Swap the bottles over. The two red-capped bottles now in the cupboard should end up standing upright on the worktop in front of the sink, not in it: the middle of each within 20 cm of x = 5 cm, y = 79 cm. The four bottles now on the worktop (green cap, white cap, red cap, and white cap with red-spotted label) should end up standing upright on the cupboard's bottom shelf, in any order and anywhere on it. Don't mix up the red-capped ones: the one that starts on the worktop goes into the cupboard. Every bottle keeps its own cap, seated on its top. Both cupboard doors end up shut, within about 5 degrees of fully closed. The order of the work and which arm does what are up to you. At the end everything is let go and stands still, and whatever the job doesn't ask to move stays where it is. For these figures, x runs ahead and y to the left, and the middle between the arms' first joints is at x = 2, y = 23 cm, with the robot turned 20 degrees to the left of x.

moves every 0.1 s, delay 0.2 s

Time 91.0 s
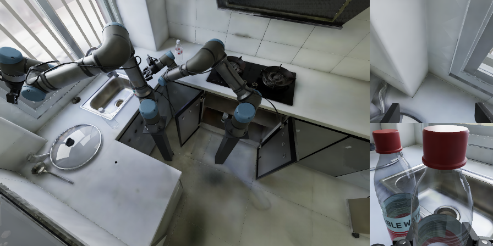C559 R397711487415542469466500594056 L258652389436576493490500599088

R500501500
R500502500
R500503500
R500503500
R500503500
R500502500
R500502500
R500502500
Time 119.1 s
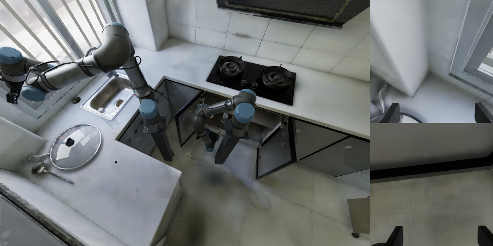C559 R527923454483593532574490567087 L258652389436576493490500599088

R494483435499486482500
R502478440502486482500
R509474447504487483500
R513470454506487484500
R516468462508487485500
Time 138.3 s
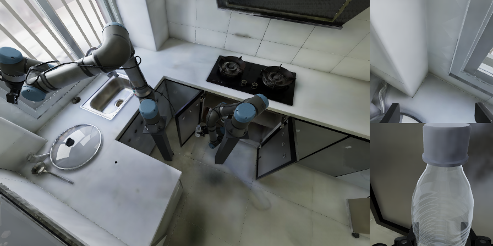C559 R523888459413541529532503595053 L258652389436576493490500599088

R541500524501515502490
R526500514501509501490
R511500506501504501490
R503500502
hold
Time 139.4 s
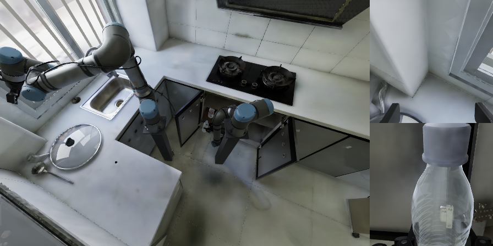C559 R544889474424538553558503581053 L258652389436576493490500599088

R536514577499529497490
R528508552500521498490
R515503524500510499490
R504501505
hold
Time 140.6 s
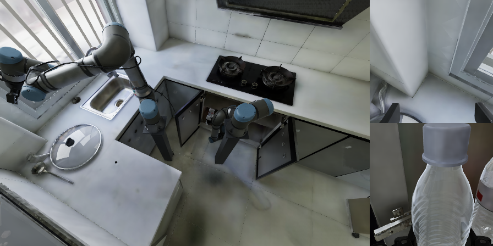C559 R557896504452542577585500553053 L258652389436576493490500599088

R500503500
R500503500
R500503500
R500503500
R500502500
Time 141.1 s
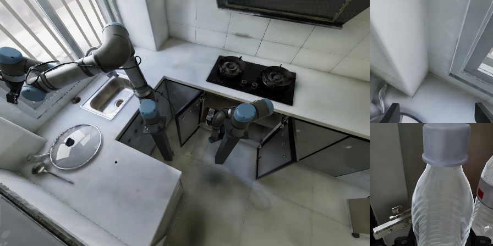C559 R557897504452542577585500553053 L258652389436576493490500599088

R500501500500500500534
R500501500500500500534
R500501500500500500534
R500501499500500500528
R501501499499500500515
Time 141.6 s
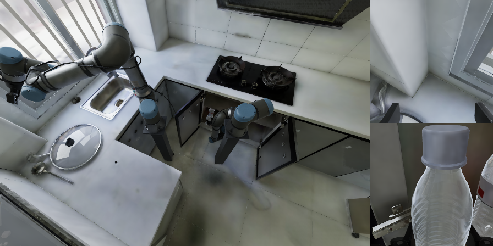C559 R557897505452542577585500553066 L258652389436576493490500599088

hold
hold
hold
hold
hold
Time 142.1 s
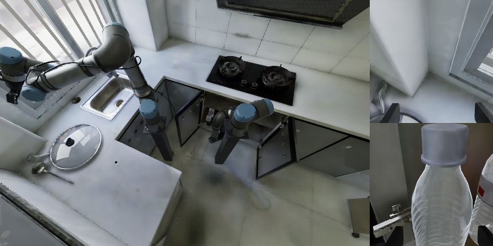C559 R557898504452542577585500553087 L258652389436576493490500599088

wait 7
R502503498499499499500
R510512491496497496500
R522524479492494493500
R531533466487491492500
R536535453484489495500
R535531442483488499500
R531522433484488504500
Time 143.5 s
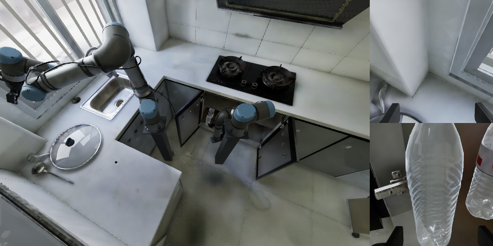C559 R565907495449555566580501560087 L258652389436576493490500599088

R524510430485489509500
R517497434488492514500
R511486444492495517500
R507481455496498517500
R504480468498500514500
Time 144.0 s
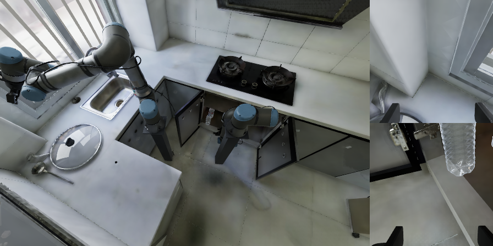C559 R577913465433561542567525570087 L258652389436576493490500599088

R502486481500501509500
R501493492500501504500
hold
hold
hold
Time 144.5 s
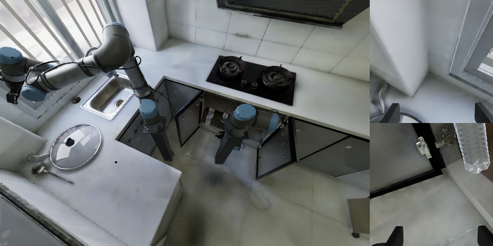C559 R579907454424550541562537569087 L258652389436576493490500599088

hold
R502501500
R508503500499503499500
R519504500499506498500
R530506501498510497500
R540508498498513496500
R549510496497517496500
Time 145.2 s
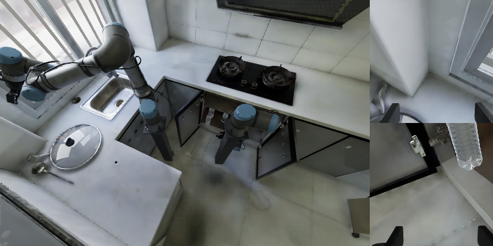C559 R583908454427552544566537566087 L258652389436576493490500599088

R556511490496519495500
R562512484495521495500
R565513476494523495500
R567514467494525496500
R566514457493526496500
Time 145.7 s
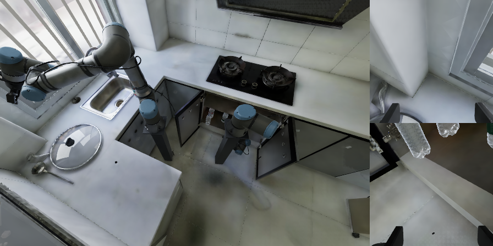C559 R607913449446560559584535542087 L258652389436576493490500599088

R564514448492526496500
R559514440491527497500
R552514433491527498500
R542513427491527499500
R533512424491526500500
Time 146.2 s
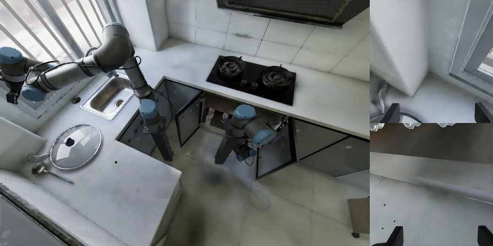C559 R636920426476570567594533499087 L258652389436576493490500599088

R523512422492526501500
R514511422492525502500
R504510424492524503500
R497508429493522503500
R491507436494520503500
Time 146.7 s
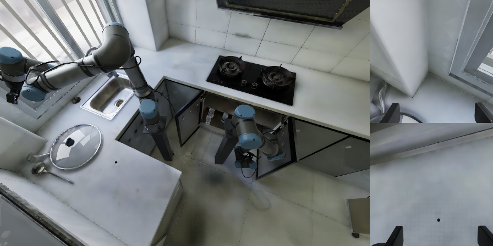C559 R648925391503579561584531456087 L258652389436576493490500599088

R486506443495518503500
R484505450495516504500
R483504459496514503500
R485503468497511503500
R488502477499508502500
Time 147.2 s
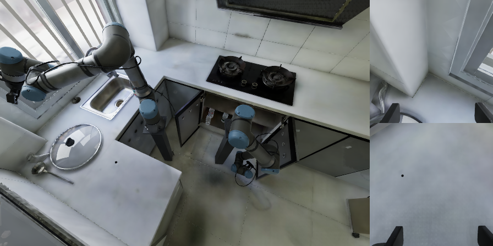C559 R642928363515585551565530430087 L258652389436576493490500599088

R493501486499504501500
R498500494
hold
hold
hold
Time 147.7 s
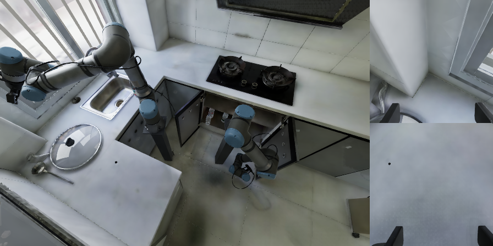C559 R638929356518586547557530424087 L258652389436576493490500599088

hold
R505499493
R516495476498499499500
R529489449496497498500
R538480422494495497500
R537469400493494496500
R531458384493493496500
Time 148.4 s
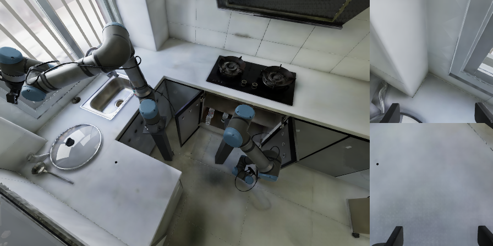C559 R644927344518588545560527424087 L258652389436576493490500599088

R517448375493492497500
R500440375494491498500
R486437383495491498500
R477440400496492498500
R475450424497494499500
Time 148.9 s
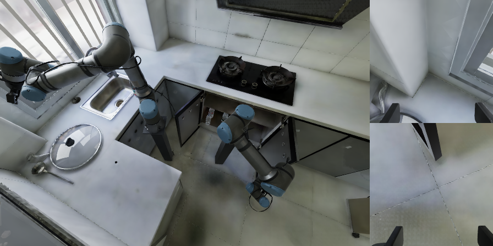C559 R652905291517591538570516430087 L258652389436576493490500599088

R482467452498497500500
R491485480
R498497495
hold
hold
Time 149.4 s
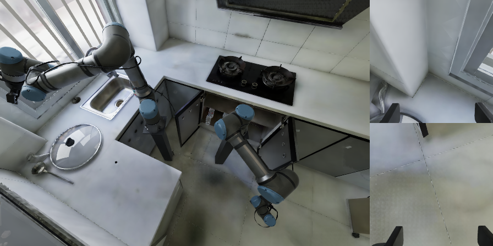C559 R645888265515592536575514435087 L258652389436576493490500599088

hold
R504496500500498499500
R517487504501492499500
R537473511502483499500
R557459520502474499500
R570445531503466498500
R580433545505460498500
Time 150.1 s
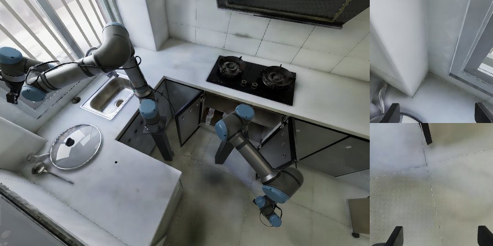C559 R653882267511591539583514446087 L258652389436576493490500599088

R585422560506454498500
R584414574507451498500
R578406589509448498500
R568401600511447498500
R539437567507466499500
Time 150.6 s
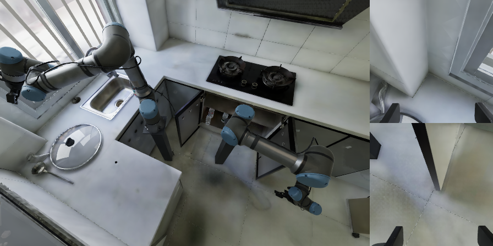C559 R689849293483587546598512512087 L258652389436576493490500599088

R530436570508467499500
R523428583509462501500
R524401611513449501500
R509409603513453502500
R497417592513458502500
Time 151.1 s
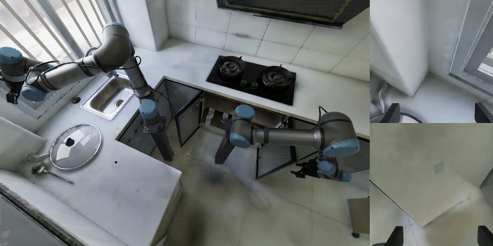C559 R708812332455581538569505573087 L258652389436576493490500599088

R490428580511464503500
R487441564509471503500
R487456547506478503500
R490473527504486502500
R495488512502494501500
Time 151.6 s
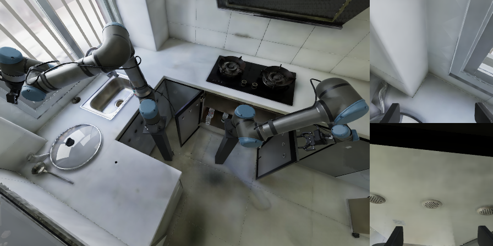C559 R706778370435573518516490598087 L258652389436576493490500599088

R499497503
hold
hold
hold
L507501509499503498500
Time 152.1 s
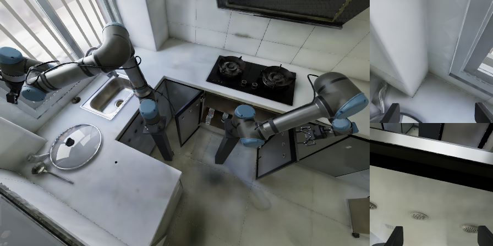C559 R704773375432572514508488599087 L258652389436576493490500599088

L525504533497509495500
L553510566494517491500
L585517594491526488500
L617526607488534485500
L584519570491524490500
L600525566490528489500
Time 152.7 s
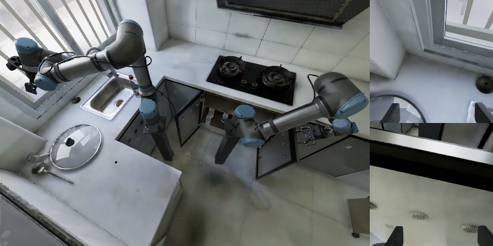C559 R704773375432572514508488599087 L281657414445584501515508599088

L628538566488535486500
L613531557490531489500
L617537539489532489500
L636549527487538487500
L618542522489533489500
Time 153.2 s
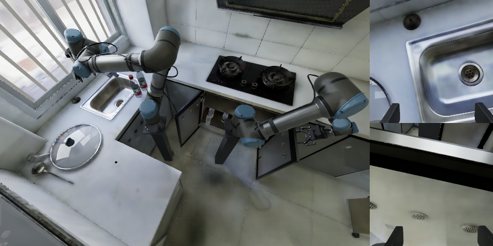C559 R704773375432572514508488599087 L331670444465593508561516578087

L607543504489531490500
L612552492488535489500
L597544493490530491500
L577540484492526493500
L571540479492525493500
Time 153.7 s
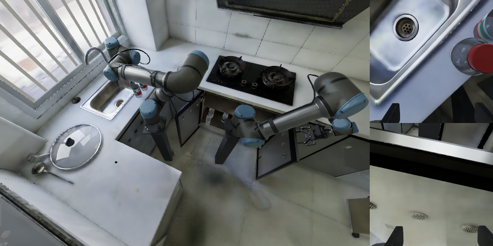C559 R704773375432572514508488599087 L387693449487599503595512529087

L579546473491529492500
L546528481494518495500
L519512491497508498500
L504503498
hold
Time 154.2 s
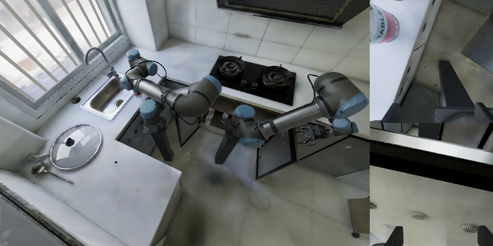C559 R704773375432572514508488599087 L415708440496600495600503493087

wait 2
L500501501500502500500
L499501506500506500500
L499502514500513500500
L500504522499520500500
L501505530499527501500
L505508538499533502500
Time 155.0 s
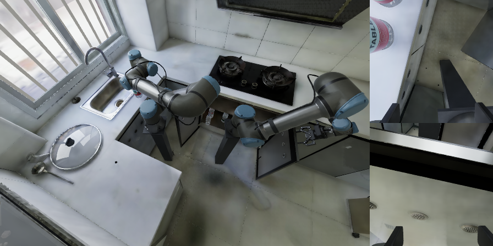C559 R704773375432572514508488599087 L416710443496600495598503482087

L512512545499538502500
L521517550498542502500
L531523553498544502500
L543528554498546502500
L555533551499548502500
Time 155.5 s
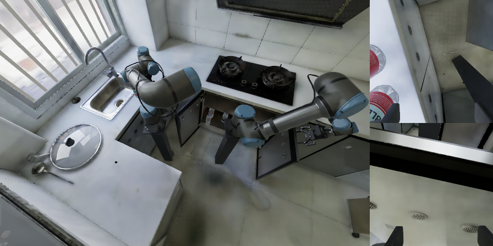C559 R704773375432572514508488599087 L421715462490599496573505431087

L566538545499549503500
L575542536499549503500
L582545526499548504500
L584546514499546504500
L583547503499544504500
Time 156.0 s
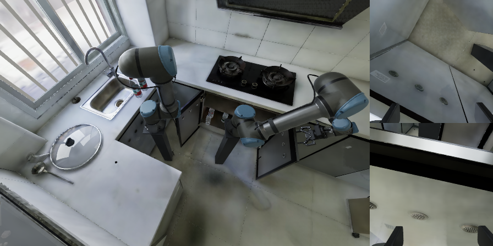C559 R704773375432572514508488599087 L449732483486599504504504400087

L579546493499540503500
L571542486500536503500
L561537482500531503500
L549531481500525503500
L536523484500518502500
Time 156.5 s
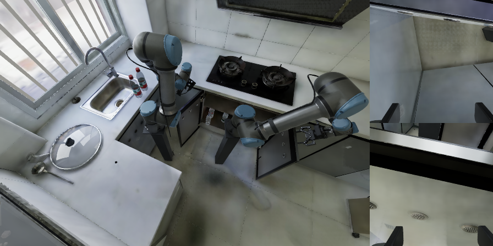C559 R704773375432572514508488599087 L485753481486598513442502419087

L521514490500511501500
L509506496500505500500
L502501500
hold
hold
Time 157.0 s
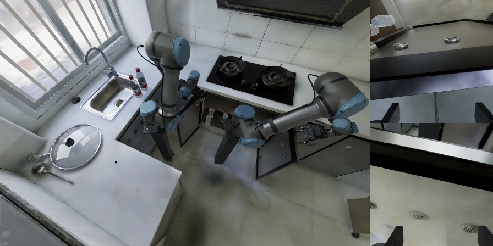C559 R704773375432572514508488599087 L498761476486598516425500434087

hold
R494501501 L505500496
R488501503 L509499492
R484501504 L512499490
R486500503502499499500 L511499490499497498500
R488500502505498500500 L512500490497493496500
R488500502507498500500 L512500489495490495500
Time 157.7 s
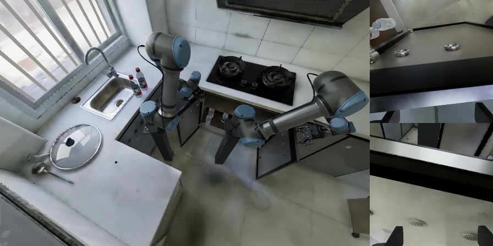C559 R700773376432572514508487599087 L500761473487598515425500433087

R490500501507499500500 L511500491496491495500
R489501500507499500500 L512500490495491494500
R489500500508498500500 L512501490495489493500
R489500500509497500500 L511501490495488493500
R488500500509497499500 L512501491496488493500
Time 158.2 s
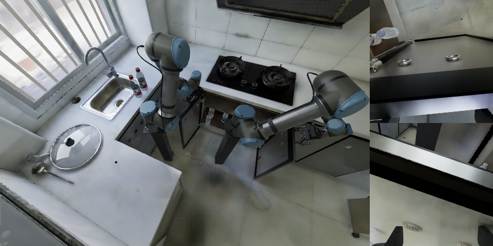C559 R696773377432571520505477597087 L505762468493600507436501423087

R488500501509498499500 L512500490495488493500
R488500501509499499500 L513501491495488493500
R488500502509498499500 L513501491496488492500
R487501502509498499500 L514501492496487492500
R487500503509498499500 L514501492496488492500
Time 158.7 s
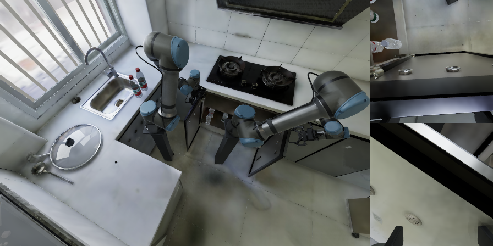C559 R691773378432568527500463593087 L511762464504600499452501412087

R487501503509499498500 L514501493496488492500
R487500504510498497500 L514502494497488492500
R487500504509498498500 L514502494497488492500
R486500506509498498500 L515502495498488492500
R487501507509499497500 L516501495498488491500
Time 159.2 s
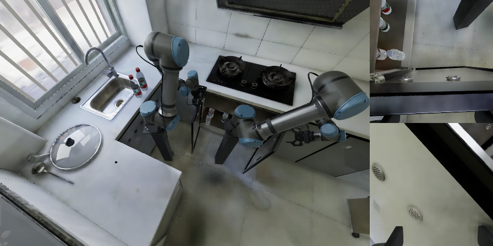C559 R685773380433566535496450586087 L517763460517598495470501405087

R487500507509499497500 L515501495498488491500
R487500507509499497500 L515501496498488491500
R487500508509499497500 L515502497499488491500
R487501509510499497500 L515502498499488492500
R488500509509499496500 L516502498500488491500
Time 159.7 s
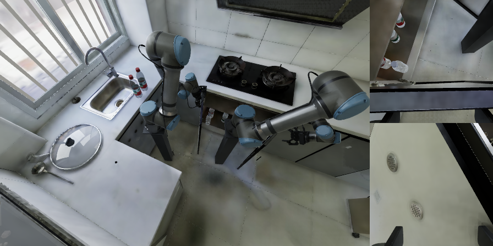C559 R679773384435563542491438578087 L525763458532595497489501401087

R488500509509499496500 L516501498500487491500
R488500509509499496500 L516501498500488491500
R489500510509499496500 L516501499500488492500
R489501511509499495500 L516502500501488492500
R489500512509499495500 L516502501501488491500
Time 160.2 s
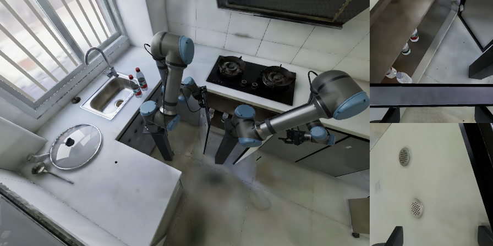C559 R674774388438560550485428568087 L532763458545589505509501400087

R490500513509499495500 L515502501501489491500
R491500513508499495500 L515501502502489492500
R491500514508499495500 L515501502502488492500
R494500509506499497500 L510501502501492495500
R494500510506499497500 L509501503501493495500
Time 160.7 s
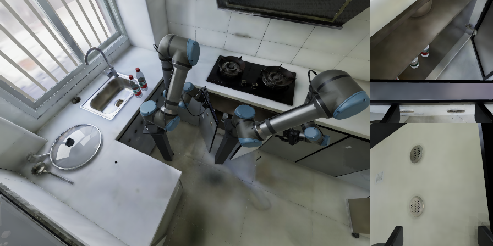C559 R670774394442558557478421557087 L539764458555582516527501404087

R494501511506499496500 L511501504503492495500
R492501515507499495500 L514502504503489493500
R494501511505500496500 L511502503502492494500
R494501512506500496500 L510501504502492495500
R495501513506500496500 L510501505503491494500
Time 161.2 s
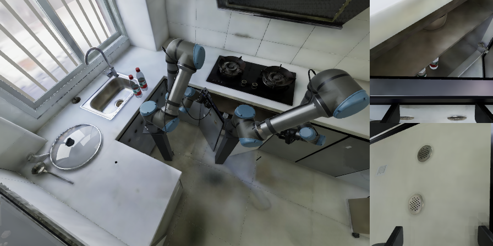C559 R667773400445556562472417549087 L544764460559576527541501409088

R494501516507499495500 L512501505504489494500
R495501512505500496500 L510501504503492495500
R495501513506500496500 L510501504503492495500
R496501514506500495500 L509501506503491494500
R496501516507499494500 L510501506504490494500
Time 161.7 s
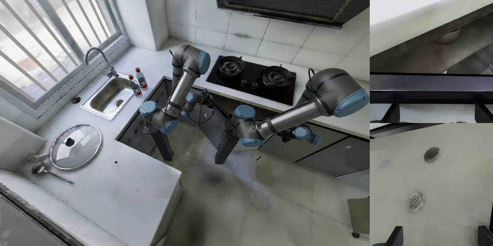C559 R665773406449553567465416541087 L549764462561569539553501415088

R496501514505499495500 L509501506504492495500
R497501514505500496500 L509501506504492495500
R497501515505500495500 L509501506504491495500
R498501516506500494500 L510501507505490495500
R498501515506500495500 L509501506504491496500
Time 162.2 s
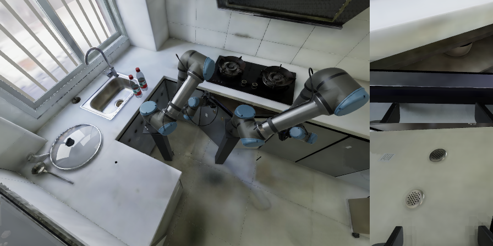C559 R665773412453551572458415533087 L553765465560561551565500424088

R499502515506500495500 L508501507504491496500
R500502515505500495500 L508501507505491496500
R500501516505500494500 L508501508506491495500
R500501515505500494500 L508501507505492495500
R500501514505500495500 L508501509505490495500
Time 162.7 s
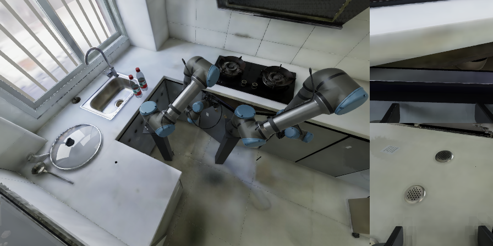C559 R665774420458549576450417525087 L557765468556552564575501434088

R501501513504500495500 L510501511507488495500
R501501511504500496500 L509501511507488495500
R501501508504500495500 L508501510507489496500
R500501506504501495500 L507501510506490496500
R500501506504501494500 L507502509506491497500
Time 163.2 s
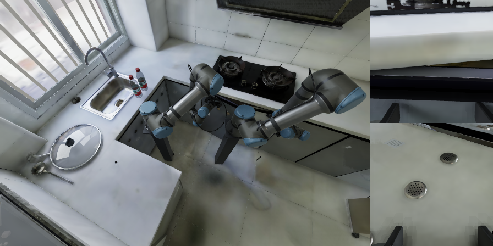C559 R666774426462547580442420519087 L561765473547541578585500448088

R500501508504502494500 L505502508505492497500
R500501505503501496500 L504502507505493498500
R499501502 L504501507504493498500
L502501504502496499500
hold
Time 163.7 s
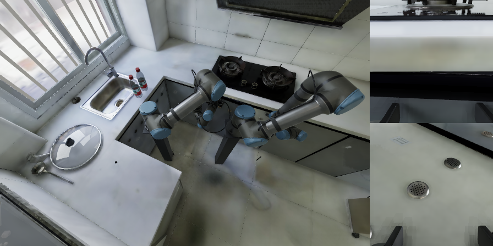C559 R666774428467545583436425516087 L564765477538532587592500460088

R497500495 L498500495
R496499491 L496499492
R495498489 L495498489
R496497490 L496497490
R496497491 L497497491
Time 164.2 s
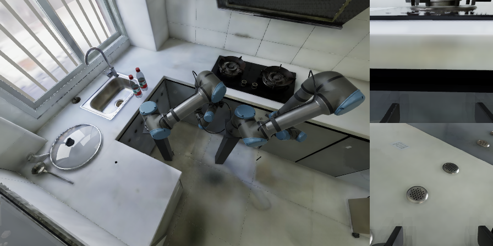C559 R665774427467545583436424516087 L563766476536531588593500462088

R496498492 L497497493
R497498493 L498497494
R497497494 L498496494
R498497494 L498496494
R498497495 L498496495
